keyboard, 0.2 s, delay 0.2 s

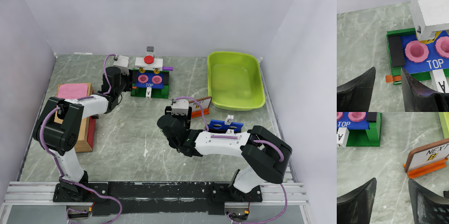R 68 812 476, 6 28 96, 100 -3 -5, 49. L -161 822 661, 18 35 92, 98 1 -20, 40. Camera 946, 3 86 51, 100 -4 0

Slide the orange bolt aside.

L> a1 f13 k1 e1
